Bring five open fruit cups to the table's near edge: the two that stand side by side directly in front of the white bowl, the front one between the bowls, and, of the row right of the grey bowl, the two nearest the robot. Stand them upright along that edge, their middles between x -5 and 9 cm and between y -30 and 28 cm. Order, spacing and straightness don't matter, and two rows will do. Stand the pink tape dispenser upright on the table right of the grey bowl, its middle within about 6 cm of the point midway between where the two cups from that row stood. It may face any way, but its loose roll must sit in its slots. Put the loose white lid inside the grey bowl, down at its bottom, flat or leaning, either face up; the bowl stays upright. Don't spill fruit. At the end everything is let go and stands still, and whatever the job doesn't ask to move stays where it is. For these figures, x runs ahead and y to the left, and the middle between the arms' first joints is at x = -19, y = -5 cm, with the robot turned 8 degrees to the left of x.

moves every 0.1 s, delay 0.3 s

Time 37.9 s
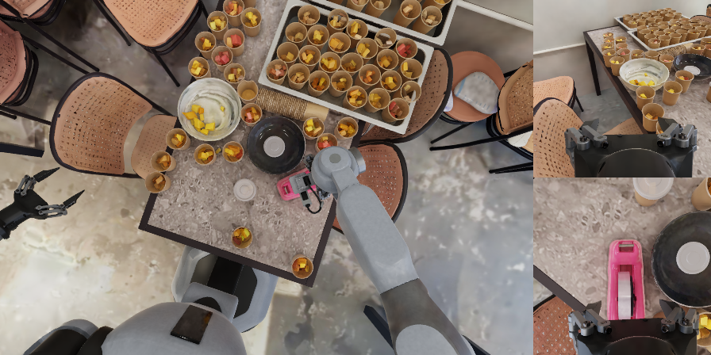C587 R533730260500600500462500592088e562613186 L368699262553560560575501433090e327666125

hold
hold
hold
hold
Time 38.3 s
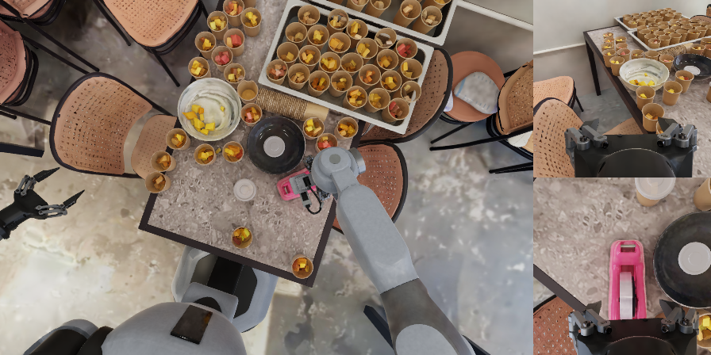C587 R533731259500600499462501592088e562613186 L368699262553560560575501433090e327666125

R515484495e506492486
R541455482e516481460
R547446480e518480452
R526469490e510489472
R504493497
hold
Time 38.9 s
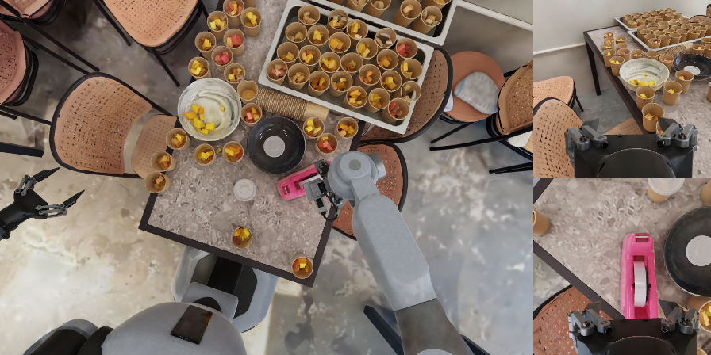C587 R543721254499600498462501592088e565610179 L368699262553560560575501433090e327666125

hold
hold
L502501502e498499503
L506503507500502500500e492497511
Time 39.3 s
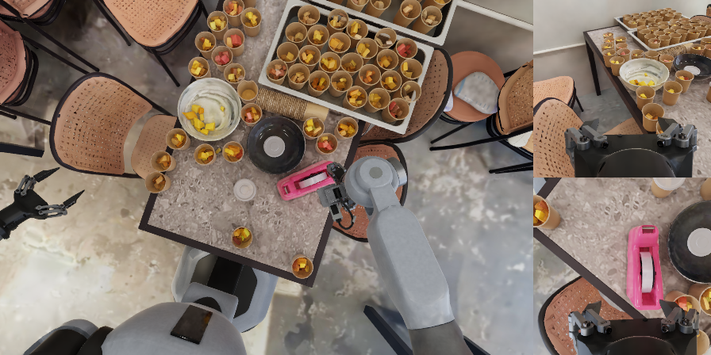C587 R547716252500600499462501592088e567607173 L368699262553560560575501433090e327666126

L514507514499506500500e485494523
L519511522498508500500e478491536
L525516527497509500500e475488546
L530521530497510501500e476486555
L536526531496511502500e478484563
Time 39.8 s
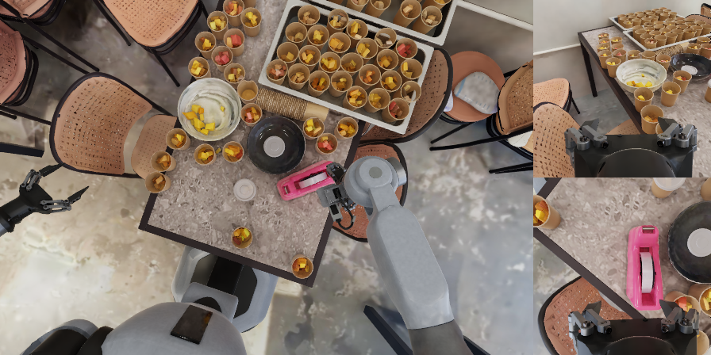C587 R547716252500600499462501592088e567607173 L372700266556560557571501430090e323665132

L540530530495512502500e482481570
L543534529495512504500e488480575
L542538526495512505500e495480576
L544539522495512506500e502480576
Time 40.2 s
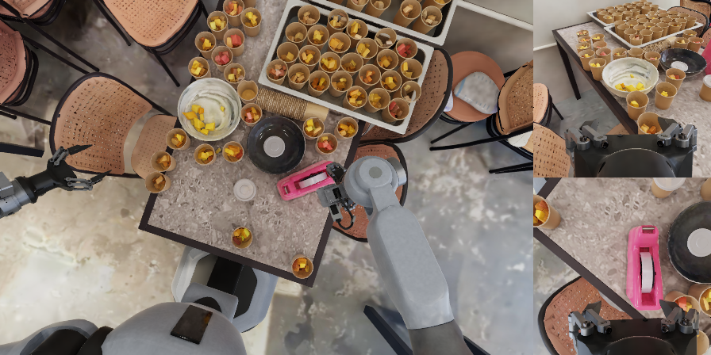C587 R547716252500600499462501592088e567607173 L383707277562563548562500421090e315660151

L540541519495510507500e509481573
L538539516497510507500e515482568
L533537513497509508500e518484561
L528533510498508507500e520487553
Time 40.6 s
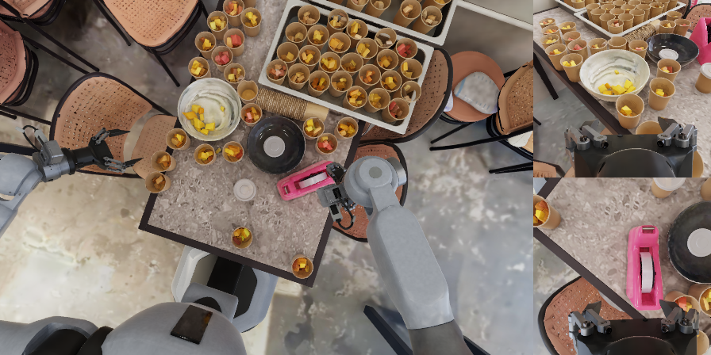C587 R547716252500600499462501592088e567607173 L404723289564570531546498411090e313651185

L522527508499507506500e519488542
L514520506499504505500e515491530
L509511504500502503500e510496518
L503506501e504498507
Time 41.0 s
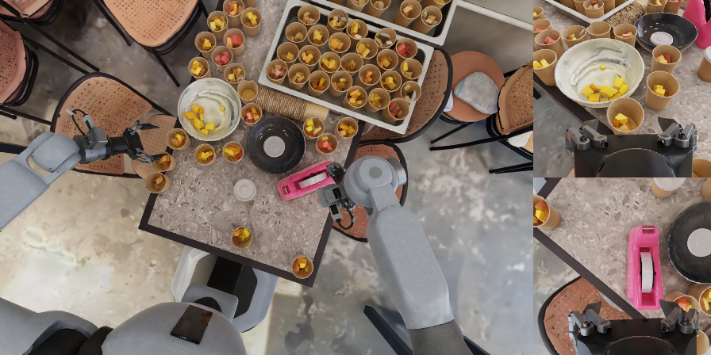C587 R547716252500600499462501592088e567607173 L418736293560577521534499406090e320645208

L499503500
L499500501
hold
hold
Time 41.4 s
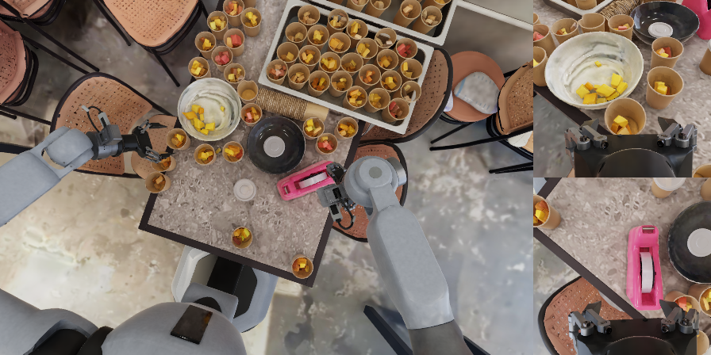C587 R547716252500600499462501592088e567607173 L421740294558579519531500405090e324643216

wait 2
L503505502
L506510504
L508514503
L507514503
L506511502
L506510501499500500494
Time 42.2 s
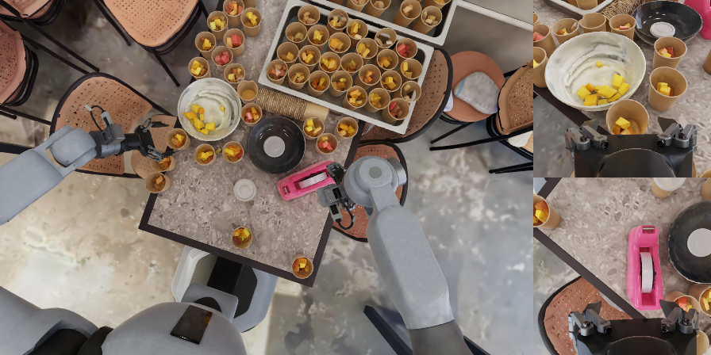C587 R547716252500600499462501592088e567607173 L422742296558579519531501405090e325642218

L507511501499500500494
L504508501500500500488
L502505500500500500488
L501502500500500500488
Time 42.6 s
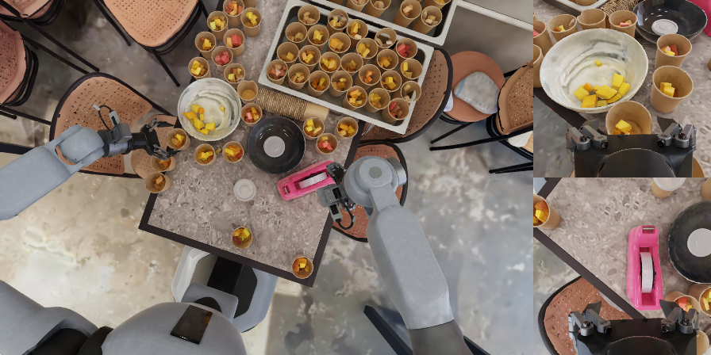C587 R547716252500600499462501592088e567607173 L425746297558579519531500405088e328642221

L501501499500500500488
L501499499500500500488
L501497499499500500488
L498491499499500500488
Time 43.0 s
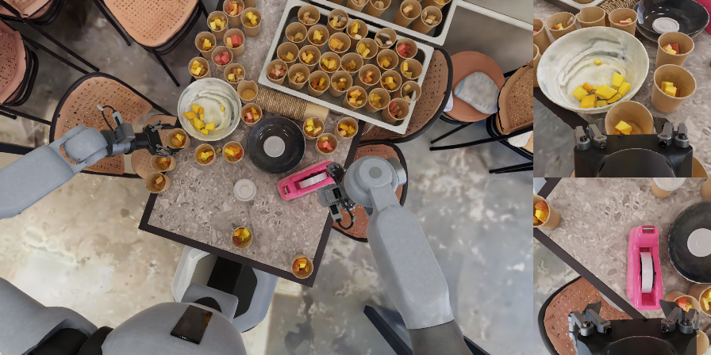C587 R547716252500600499462501592088e567607173 L426748297558579519531500405073e329643223

L496486500500500500494
L496484501501500500494
L497484500500500500494
L497484500500500500504
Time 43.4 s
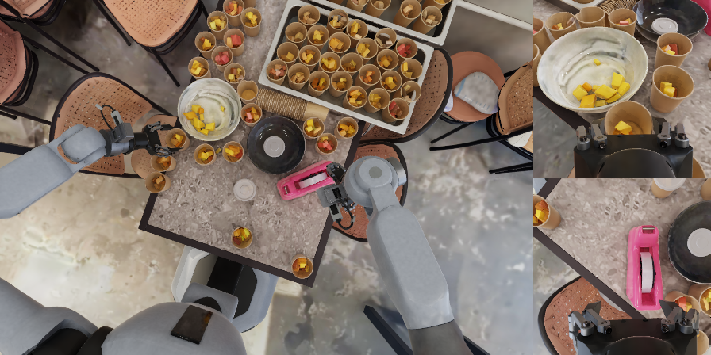C587 R547716252500600499462501592088e567607173 L425746297558579519531500405068e328642222

L498488501
L498488500
L497486500
L496483501
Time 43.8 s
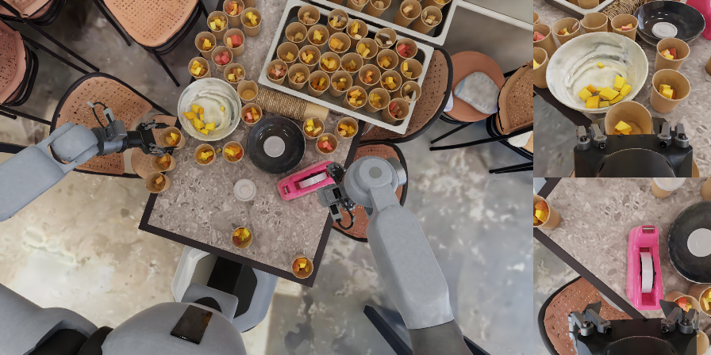C587 R547716252500600499462501592088e567607173 L423741297557580519531500405068e326642219

L496483501
L496484501
L498488501
L500494500
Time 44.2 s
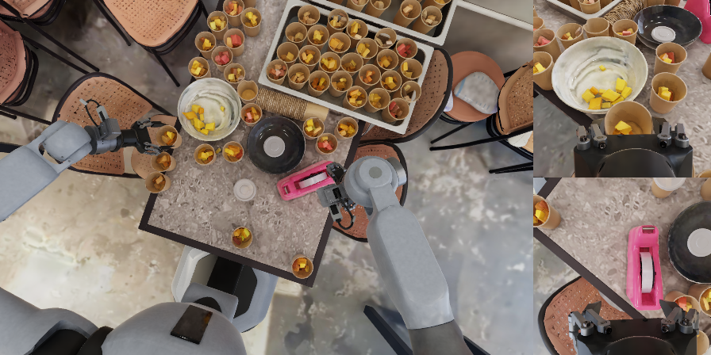C587 R547716252500600499462501592088e567607173 L421736297557580519531500405068e325642217

L501498499
hold
hold
hold
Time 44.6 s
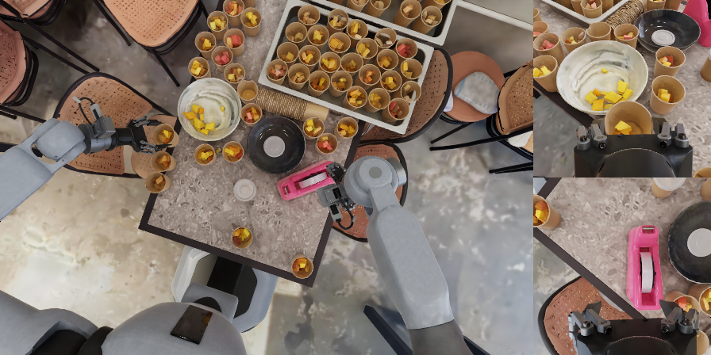C587 R547716252500600499462501592088e567607173 L420733297558580519531500405068e324641216

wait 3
L524486489500510498500e506494509
L568459461500530497500e520478529
L589442436501544499500e533462541
L564453440502537502500e530464531
L523481471501516502500e514481513
L503499494500503501500
L499503500
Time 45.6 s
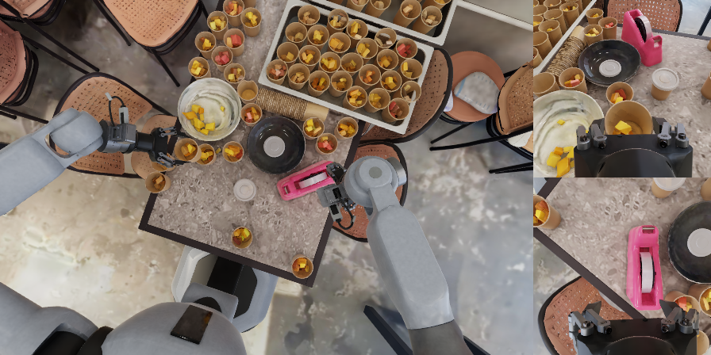C587 R547716252500600499462501592088e567607173 L445717279562578493490500401068e331633225

hold
hold
hold
L505508490501506501500e505500506
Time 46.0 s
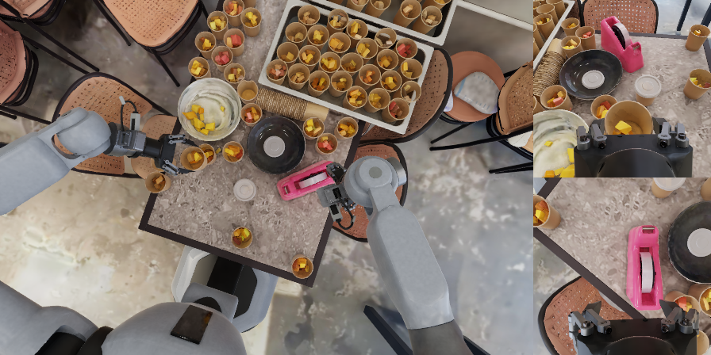C587 R547716252500600499462501592088e567607173 L448714274560579488481500402068e334629227

L517528462501521503500e517504520
L528550424501539505500e533513536
L530562393499551503500e544526545
L522559381496554500500e547537542
L512546393494547498500e542541533
L506526428495531497500e528531519
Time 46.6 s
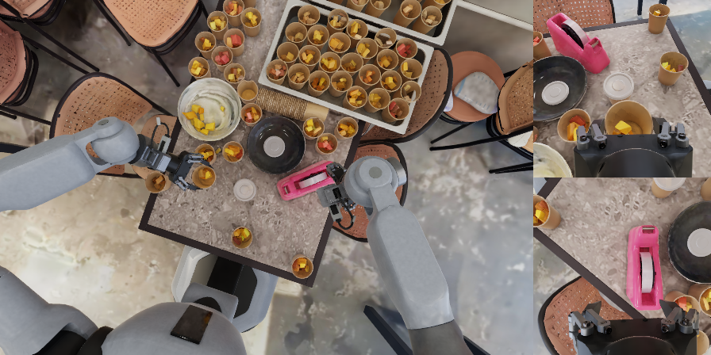C587 R547716252500600499462501592088e567607173 L454725261551582475454502411068e341631235

L503509470498512498500e511514507
L501501494
hold
hold
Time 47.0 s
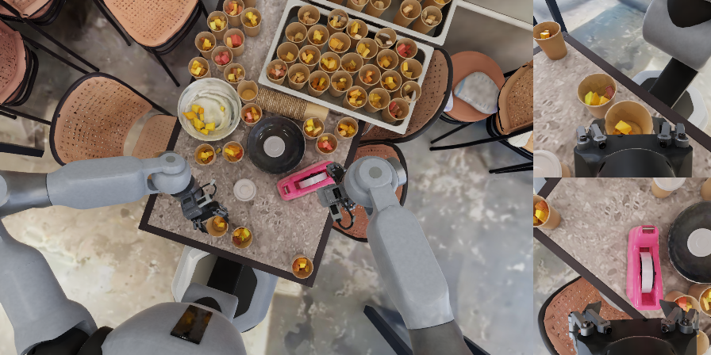C587 R547716252500600499462501592088e567607173 L459744219525579445409500458068e358645248

hold
L501505500
L502509501
L501510500
L500509500
L500508499
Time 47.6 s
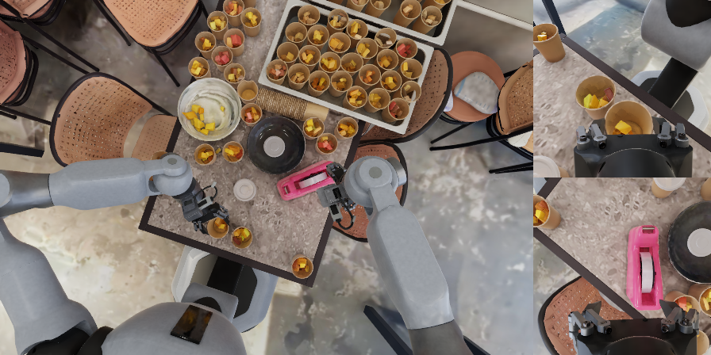C587 R547716252500600499462501592088e567607173 L459745219525579445409500459068e358646248

L500505500499501500522
L499503500499501500522
L499502500500500501517
L499500499500500501505e503494502
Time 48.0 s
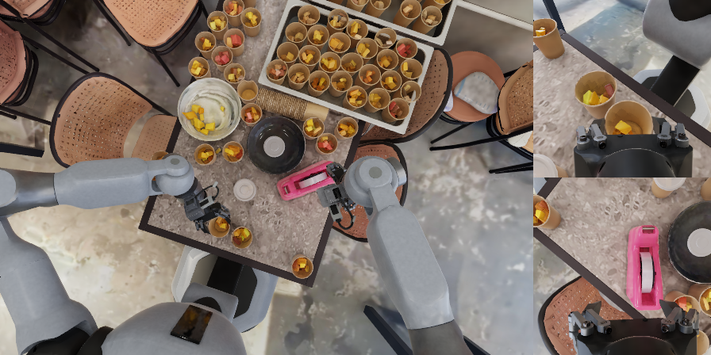C587 R547716252500600499462501592088e567607173 L460748219525579445409501459071e359647249

L497495502e501491500
L496490506
L496489509
L496489510
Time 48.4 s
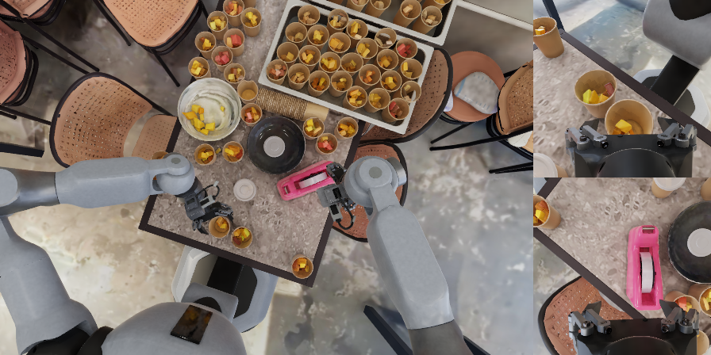C587 R547716252500600499462501592088e567607173 L460748219525579444409500459089e360646249

L496488510
L498492507
L500497504
hold
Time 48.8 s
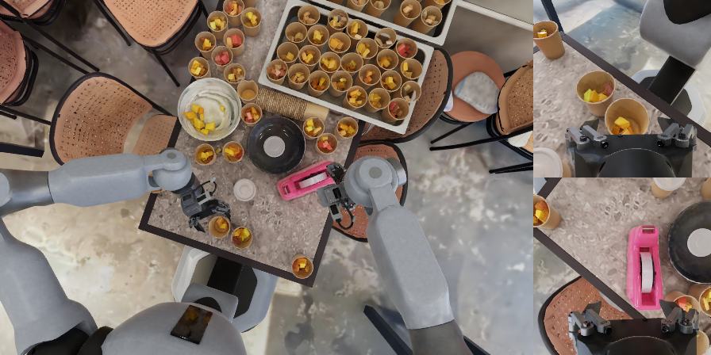C587 R547716252500600499462501592088e567607173 L458744222524579444408500460089e359644249

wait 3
L499501514502499501500e501499500
L495505549506496503500e504496502
L490506591512493506500e509492504
L482501619516489508500e512489505
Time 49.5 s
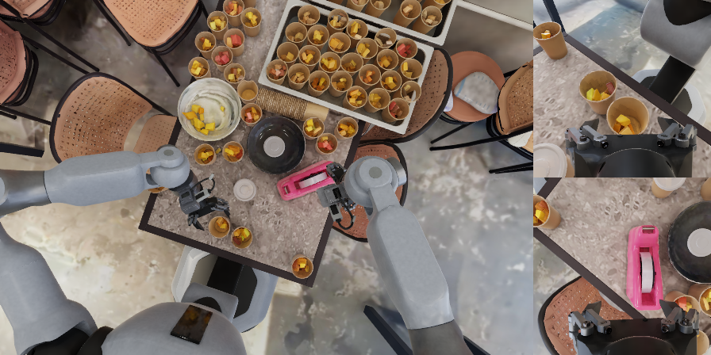C587 R547716252500600499462501592088e567607173 L458742224524580445409500459089e358643248

L477492622517488508500e512488505
L475486605514489508500e511489504
L482487568509493505500e509493503
L493494530504497502500e504497501
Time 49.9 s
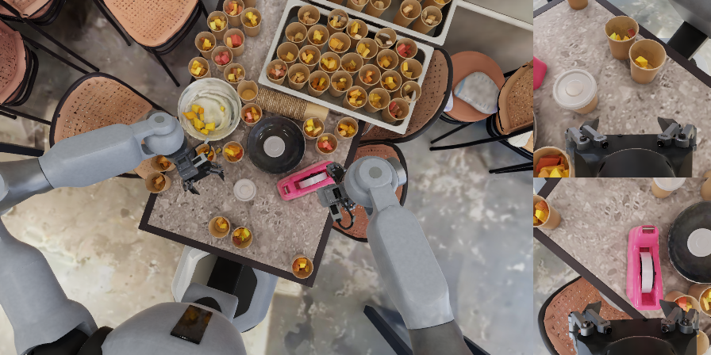C587 R547716252500600499462501592088e567607173 L452744259522589461413499450089e361640250

L499499506
hold
hold
hold
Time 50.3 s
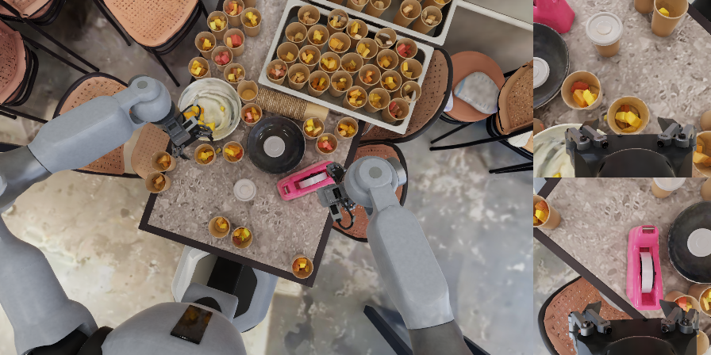C587 R547716252500600499462501592088e567607173 L446740283519594472418500443089e364638251

L501506498
L502512496
L502515494
L502515494
L501514495
L501512495500500500494
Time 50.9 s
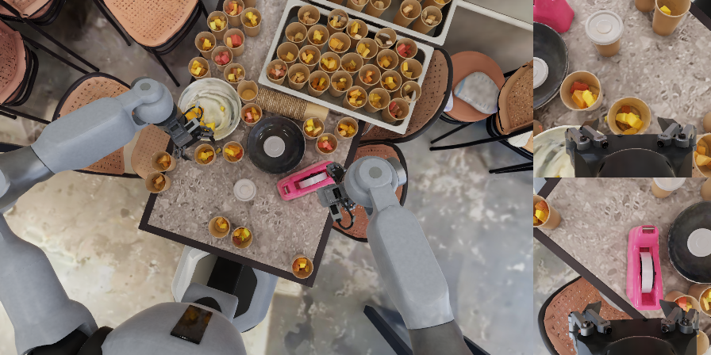C587 R547716252500600499462501592088e567607173 L446742282519594473418500443089e364638251

L501511496500500500494
L501509497500500500490e504497502
L501506498500500500488e504496501
L500503499500500500488
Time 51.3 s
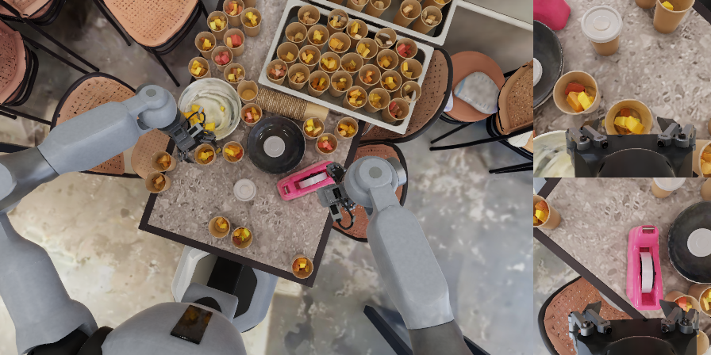C587 R547716252500600499462501592088e567607173 L447747281519594473418500443088e365640251

L500501499500500500488
L500500499500500500488
L500498499500500500488
L500497500500500500488
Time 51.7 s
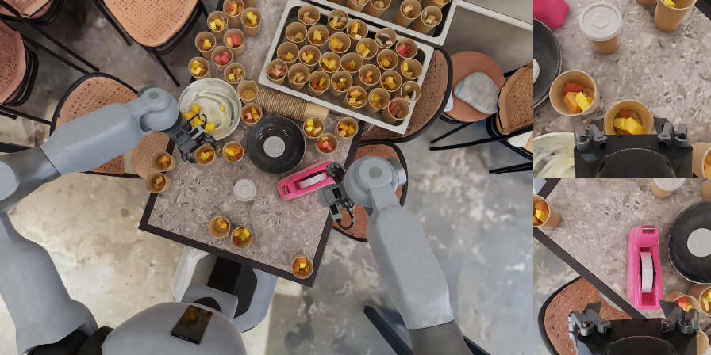C587 R547716252500600499462501592088e567607173 L447749280519594473418500443072e366640252

L501493497500500500494
L502489493500500500494
L503487490500500500494
L503487490500500499504
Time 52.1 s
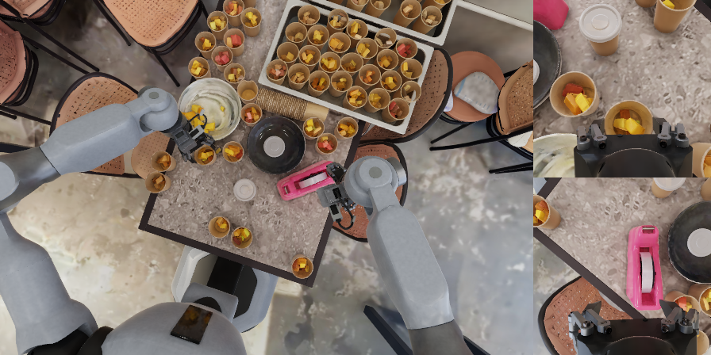C587 R547716252500600499462501592088e567607173 L447748280519594473418500443068e365639251

L503489491
L501493496
L501497499
hold
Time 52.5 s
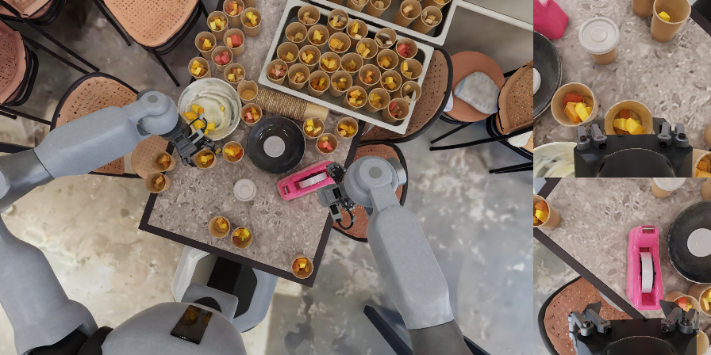C587 R547716252500600499462501592088e567607173 L448744276519594473418500443068e364637251

hold
L493500494500501501500e494500497
L476503477499505501500e479500489
L459505456499510501500e462500479
L450506439499514501500e452502470
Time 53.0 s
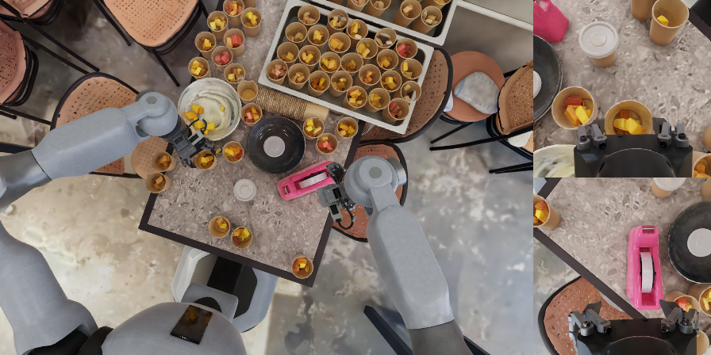C587 R547716252500600499462501592088e567607173 L448743275519594473418500443068e361637249

L456504431499516500500e453503466
L468501437499514499500e461504469
L481499456499509498500e475503478
L493499480500504499500e489500490
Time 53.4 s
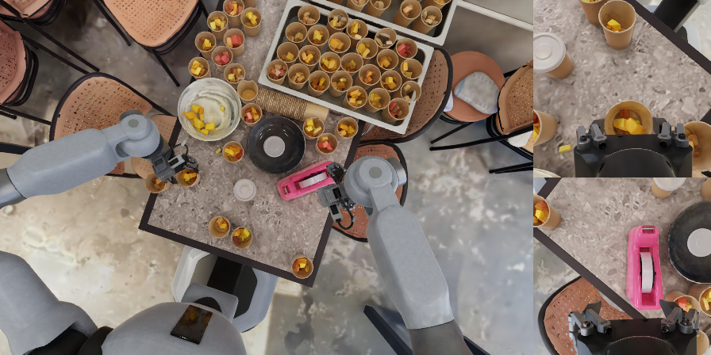C587 R547716252500600499462501592088e567607173 L432745258513595470410499456068e348637242

L499500495
hold
hold
hold
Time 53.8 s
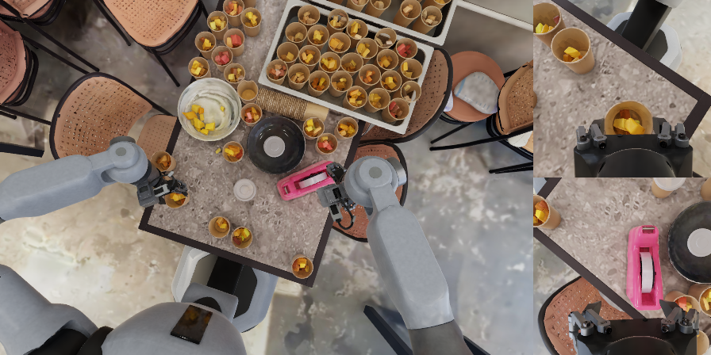C587 R547716252500600499462501592088e567607173 L424745244511594468406500466068e339638234

L496502496
L492504492
L490505489
L490505489
L491505489
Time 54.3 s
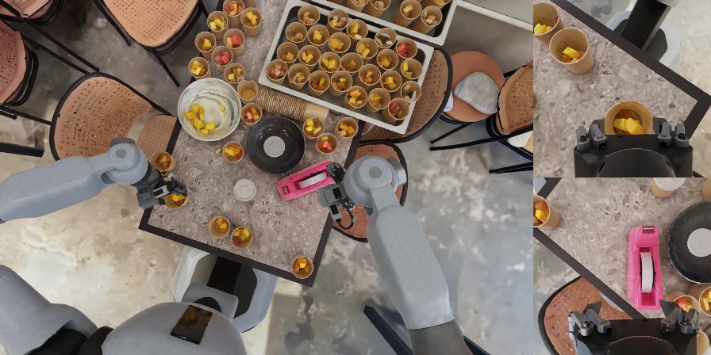C587 R547716252500600499462501592088e567607173 L424745243511594469406500466068e338638233

L491505489
L494504492
L498505496
L500506498
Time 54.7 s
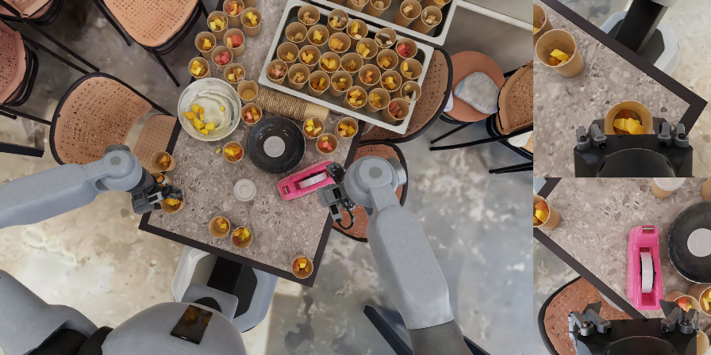C587 R547716252500600499462501592088e567607173 L420747239511594469406500466068e335639230

L499505499499500500522
L499503500499500500522
L499501500500500500517
L500499499500500500505
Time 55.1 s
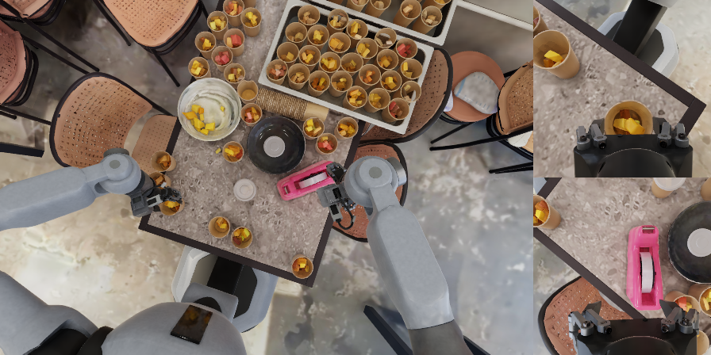C587 R547716252500600499462501592088e567607173 L419749238511594469406500466071e334640229

L499493501
L498488503
L499485505
L500485504e499491497
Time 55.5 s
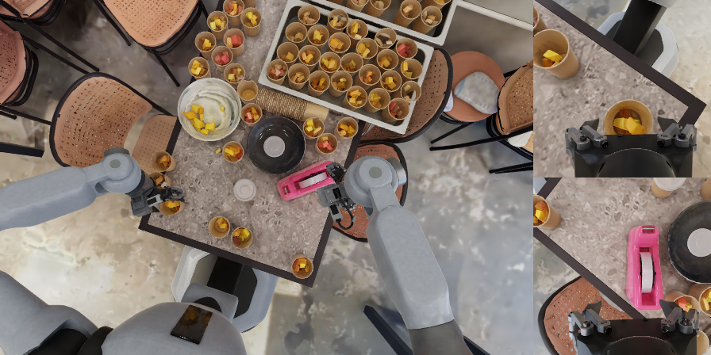C587 R547716252500600499462501592088e567607173 L419749238511594469406500466089e334640229

L499485504e499490497
L498486504
L499490503
L499495502
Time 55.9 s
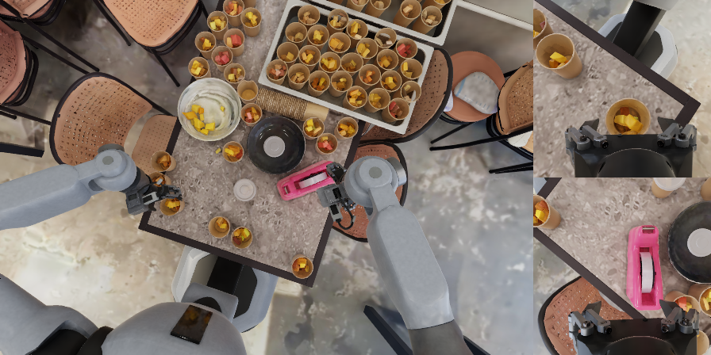C587 R547716252500600499462501592088e567607173 L418744239511594469406500465089e333638227

L500498501
hold
hold
L507499506499496499500e503500503
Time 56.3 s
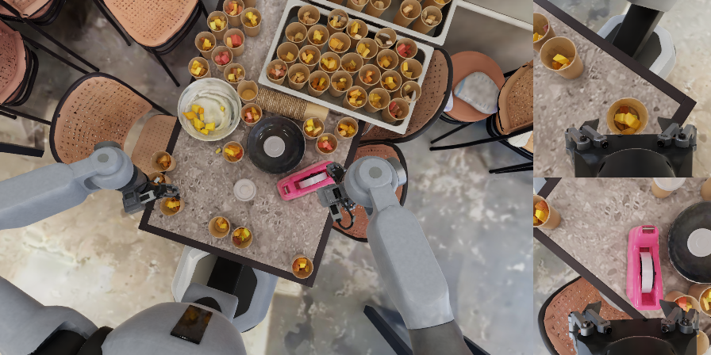C587 R547716252500600499462501592088e567607173 L418740240511594469406500466089e333636227

L525499521498487497500e512499514
L549499542498475496500e524500527
L567499561497467495500e536503536
L577500573496463494500e544507539
L576502577496462495500e547512537
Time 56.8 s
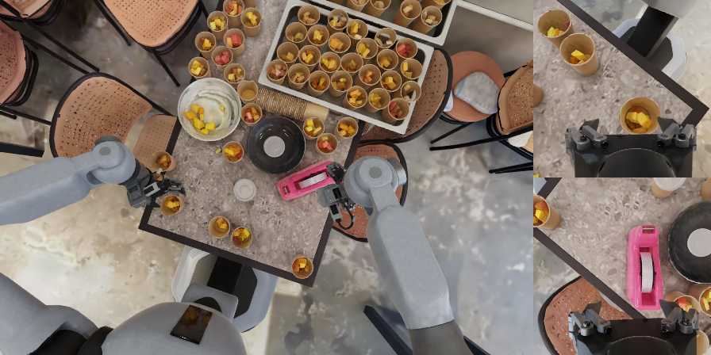C587 R547716252500600499462501592088e567607173 L426739245518593468412501453089e336636231

L568504569495465496500e545515532
L554505553495473498500e538515524
L531505533497483499500e525511514
L513502514499493499500e509505505
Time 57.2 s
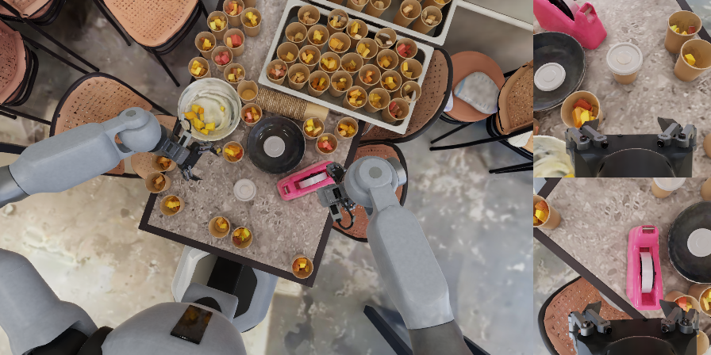C587 R547716252500600499462501592088e567607173 L457739273540589478448503415089e352639244

L501502504
hold
hold
hold
